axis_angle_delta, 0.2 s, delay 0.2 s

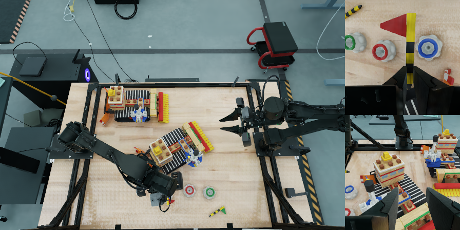R 0 -181 297, 0 93 -37, 100 -1 0, 29. L -214 39 154, -15 -35 -93, -11 94 -33, 7. Camera -304 19 1016, 43 -1 -90, -1 -100 0

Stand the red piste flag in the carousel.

right position: -0.2 -0.1 0.0; rotation: -0.47 0.64 -0.61 0.5; gripper: 2.8
left position: 5.4 -4.3 5.0; rotation: -0.46 0.50 0.74 33.8; gripper: 0.0
